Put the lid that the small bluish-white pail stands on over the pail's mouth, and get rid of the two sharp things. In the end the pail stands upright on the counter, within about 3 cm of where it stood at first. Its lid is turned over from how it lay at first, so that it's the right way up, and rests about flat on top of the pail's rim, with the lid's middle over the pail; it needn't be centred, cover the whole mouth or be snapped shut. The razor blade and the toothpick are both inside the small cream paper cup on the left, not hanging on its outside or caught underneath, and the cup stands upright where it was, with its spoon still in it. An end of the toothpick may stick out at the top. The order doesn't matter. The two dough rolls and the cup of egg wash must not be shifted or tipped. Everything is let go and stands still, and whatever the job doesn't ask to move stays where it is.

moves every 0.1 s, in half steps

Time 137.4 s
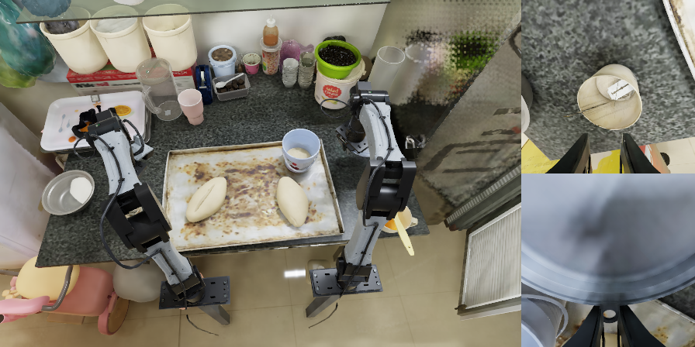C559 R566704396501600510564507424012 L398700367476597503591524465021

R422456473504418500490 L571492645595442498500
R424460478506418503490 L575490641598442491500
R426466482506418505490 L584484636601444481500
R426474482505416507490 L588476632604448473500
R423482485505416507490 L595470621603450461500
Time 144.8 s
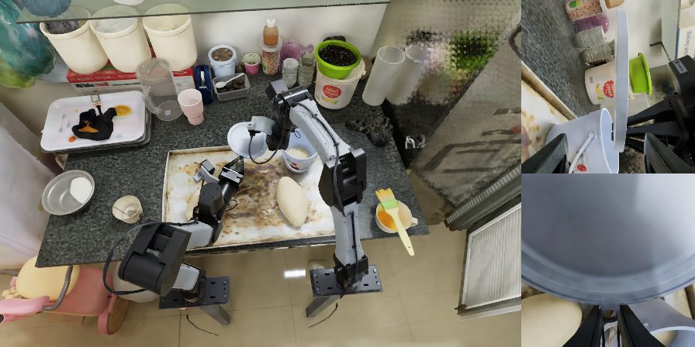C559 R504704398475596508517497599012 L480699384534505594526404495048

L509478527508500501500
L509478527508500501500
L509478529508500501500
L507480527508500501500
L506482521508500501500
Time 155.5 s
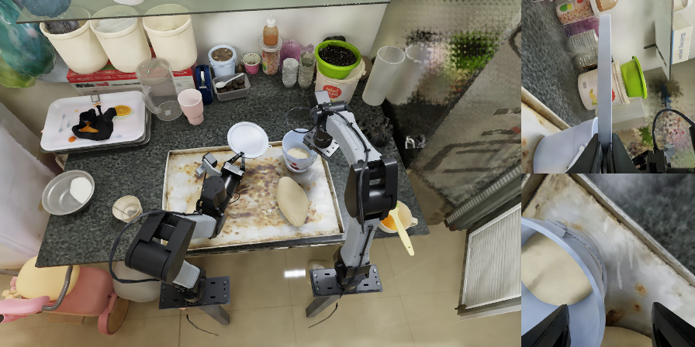C559 R545711400504598519575510434052 L482697388534501594526404492007

R503532508
R503530506
R503522506
R501522506
R502524504
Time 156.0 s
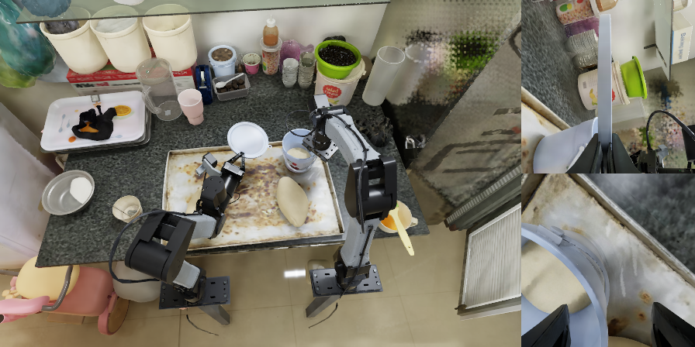C559 R545715401504598521574511434052 L482697388534501594526404492007

R502528502497502494500
R502528502497502494500
R502524502497502494500
R502524500497502494500
R502524498497500494500
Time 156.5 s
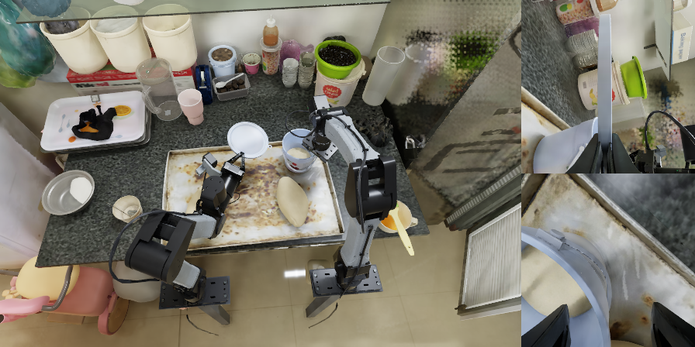C559 R545716402504597522574512434052 L482697388534501594526404492007

R502524498495500493500
R502522498495500493500
R502518498497500494500
R502518498495500493500
R502518498495500493500
R502518498495500493500
R502518498495500493500
R502518498495500493500
R502518498494500495500
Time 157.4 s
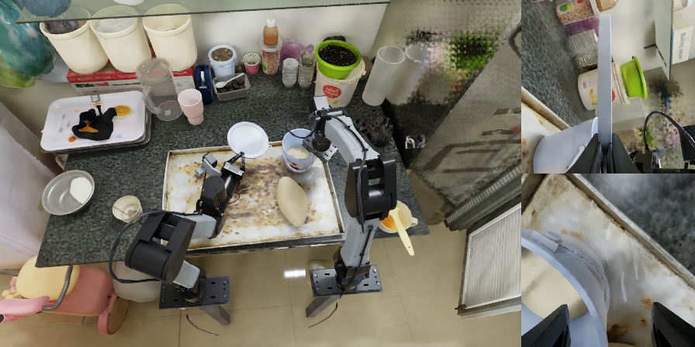C559 R545717402505597522574511434052 L482697388534501594526404492007

R500518498494500495500
R498516498
R498510498
R498510498
R500510498
R500510498
R498510498
R498510498
R498510498
R498510498
R498510498
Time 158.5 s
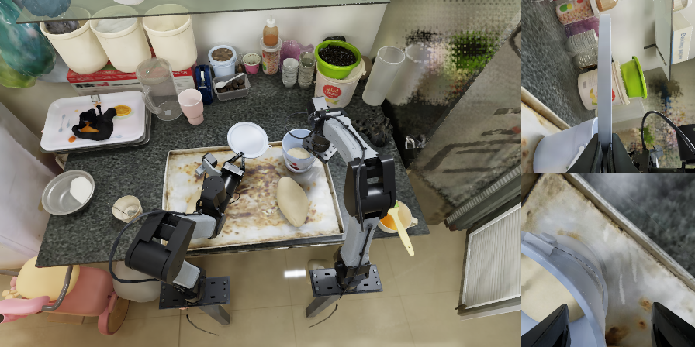C559 R545718402507598521574509433052 L482697388534501594526404492007

R498508498
R500506498
hold
hold
hold
R500500498500500500460
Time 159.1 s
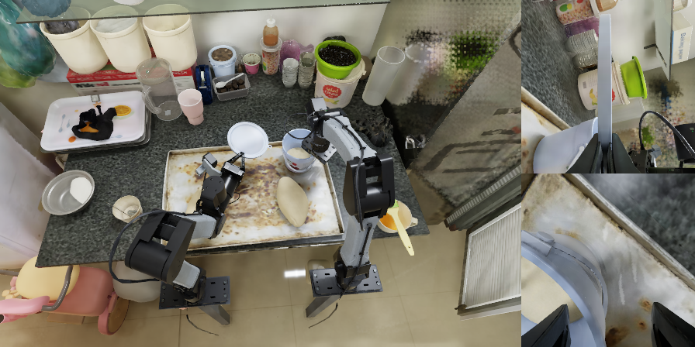C559 R545719402507598520574508433042 L482697388534501594526404492007

R500500498500500500460
R500500498500500500468
R502500498500500500487
R502500498500500500495
R502500498500500500495
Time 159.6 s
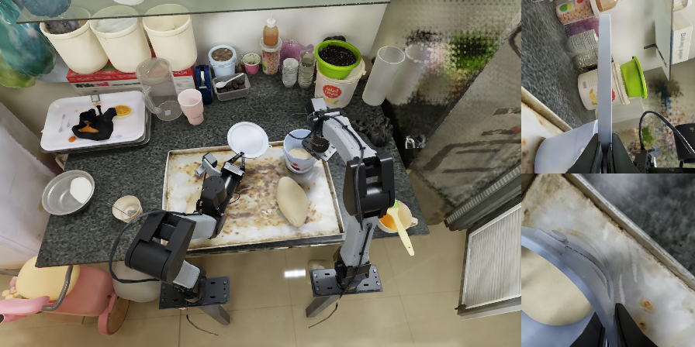C559 R545719402507598520574508433007 L482697388534501594526404492007

R500500498500500500495
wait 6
R502470498
R500438498
R510394499
R517356506504504502495
R562384501506514503495
R608432488500522500495
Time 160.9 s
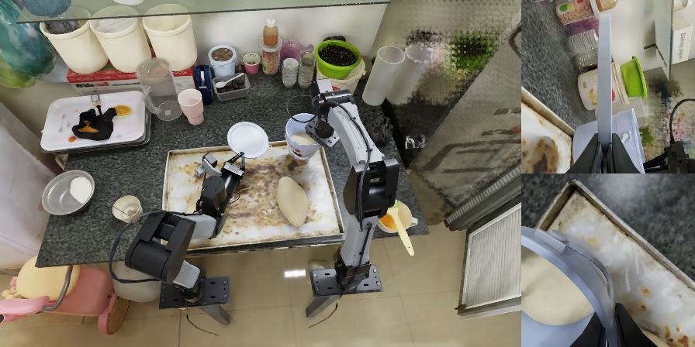C559 R546702404506597524573512433007 L482697388534501594526404492007

R646482474492530499495
R653486477496530502495
R644488488502528502495
R635486497504524502495
R608508504506518503495
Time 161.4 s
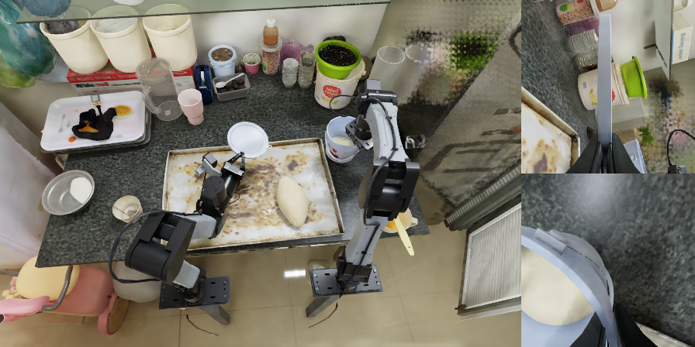C559 R578703400513598516554506416007 L482697388534501594526404492007

R585530511506512503495
R547548515506504503495
R522556521508500503495
R507548525510496503495
R507536529514496502495
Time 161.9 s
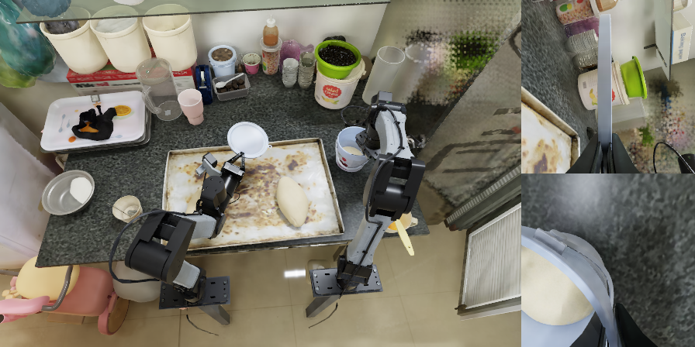C559 R588714397514598511548503412007 L482697388534501594526404492007

R507530531516496502495
R507530529514498502495
R507514529514498502495
R505504525512498503495
R504502515508498503495
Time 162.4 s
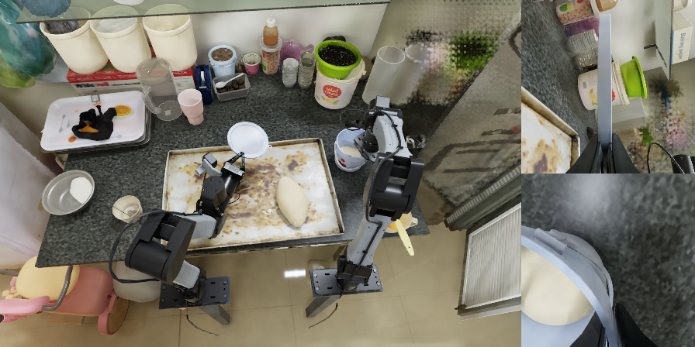C559 R588719400514598515548506412007 L482697388534501594526404492007

R503500512506498503495
R503500510506498503495
R503500510506498503495
R503500510506498503495
R503500510504498502495
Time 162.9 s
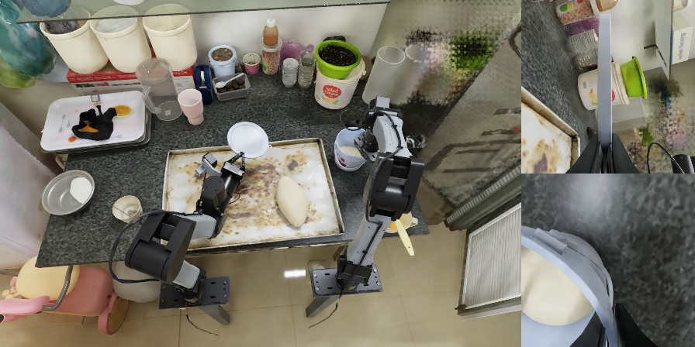C559 R588719400514598515548507413007 L482697388534501594526404492007

R503500508
R503500508
R503500508
R503500508
R503500508
R503500508
R503500508
R501500508
R501500506
R501498506
R501498506
R501498506
R501498506
R501498506
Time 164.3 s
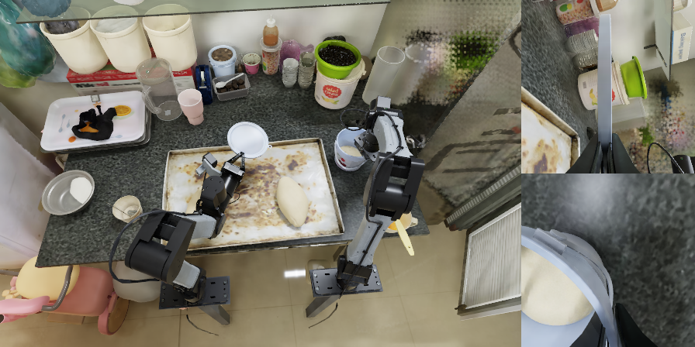C559 R589719400514598516549507413007 L482697388534501594526404492007

R501498506
R499498506
R499498506
R499498506
R499498506502500500540
R499498506502500500540
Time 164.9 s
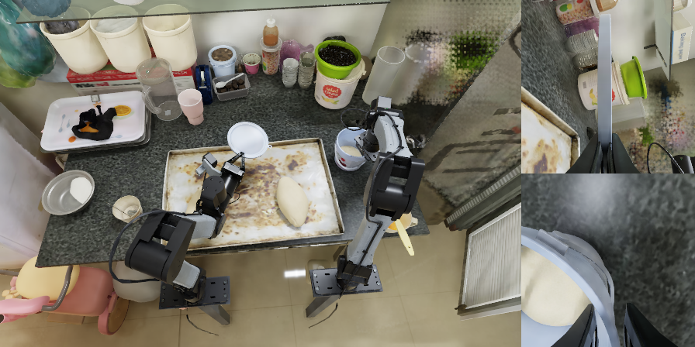C559 R589719401513598517549508413032 L482697388534501594526404492007

R500498504502500500533
R498498500500500502508
R498498498
R498498496
R496498496
R496498496
R496498496
R496498496
R496466496 L504498502511500529494
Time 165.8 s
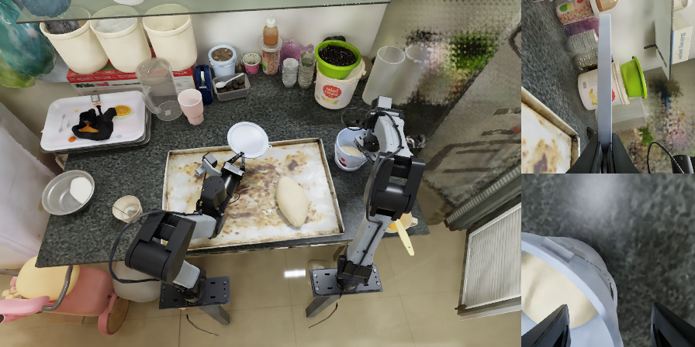C559 R589719402514597518548509413052 L482697388534501594527404492007

R496434496 L508498505522502557494
R502400482498494498500 L511496507536502596494
R506386460496488498500 L515494512545502622494
R517402417490478495500 L523484515553502639494
R528406388491468491500 L530482515556504649494
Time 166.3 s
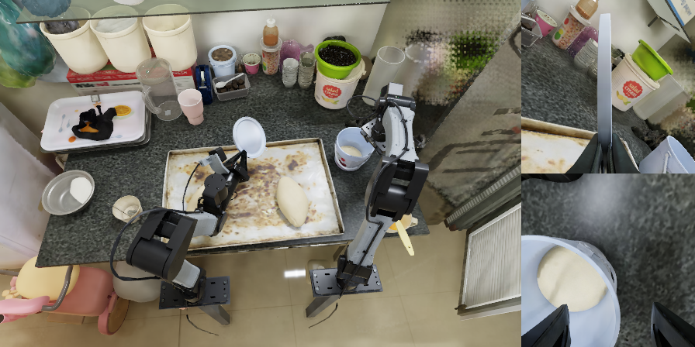C559 R593704401514597520554510416052 L484695390535500594574439472007

R537416367493456487500 L536484518557504655494
R538436355494448485500 L538488522557502657494
R533462361492444485500 L551500526557502659494
R530476377491444487500 L563512529557502659494
R521482402493448489500 L587518534559504657494
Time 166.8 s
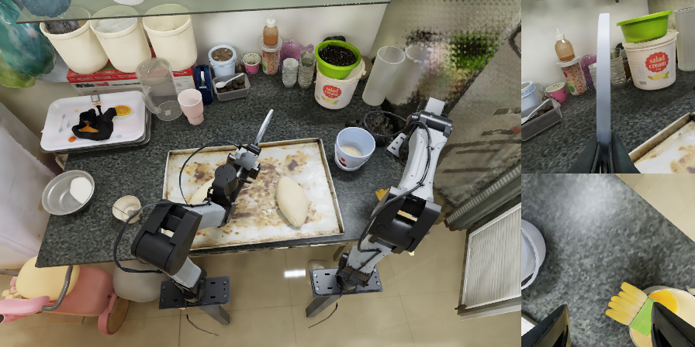C559 R603694378518596523571503430052 L493690394540497591589522461007

R513484419495452491500 L603520535561506656494
R498488447496464496500 L629516536562510646494
R485490468498474498500 L647514534562512636494
R478494483500482500500 L659520522554514615494
R478494483500490502500 L662528510544514595494
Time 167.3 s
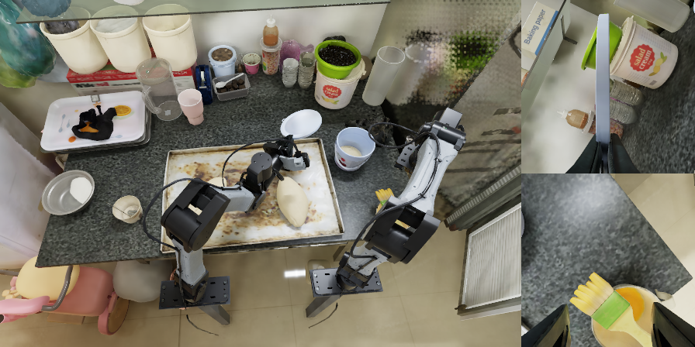C559 R607693370517596524583499444052 L525690400553499585531593482007

R480492484500494502500 L659536495531514570494
R481490486 L658542487520512553494
R481490486 L647542484512510540494
R481490486 L639542483509510531494
R481490486 L612538488505508527494
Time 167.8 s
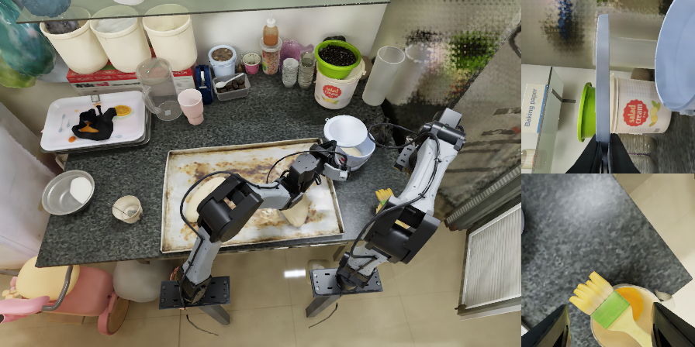C559 R607693370517596524584499445052 L558693396564500577506600495007

R481490486 L589538492504504523494
R483492486 L549536497500500518494
R487496491 L520532502498498514494
R493502493 L504528504497496512494
R494504497 L501524506497496510494
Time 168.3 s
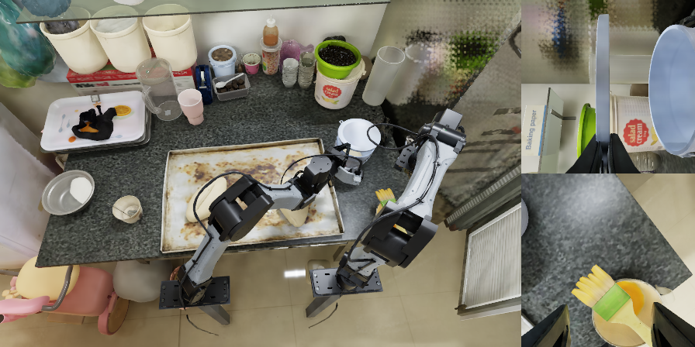C559 R605691368517595525584499445052 L567695395566502575500600497007

R496504498 L501524506495496508494
R496504500 L502522504495496508494
R496504500 L504520504497498508494
R496504500 L504520504497498506494
R498504498 L504518504497498506494
R498504498 L504518504497498506494
R498504500 L504518504497498506494
R496504500 L504518504497498506494
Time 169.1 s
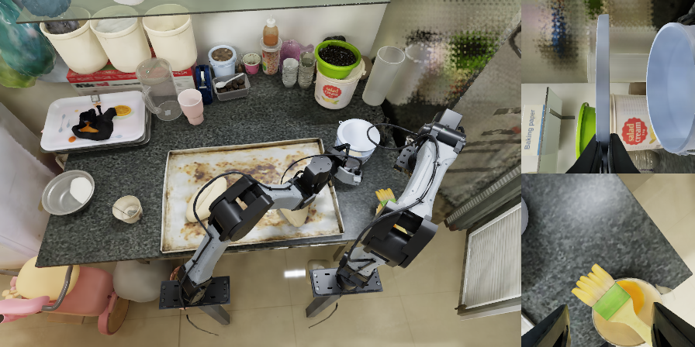C559 R605692368517595525584499446052 L567696395566503575499600497007

R496504500 L504518504497498506494
R496504500 L502518504497498506494
R498504500 L500516502
R498504498 L500510500
R498504498 L500504500
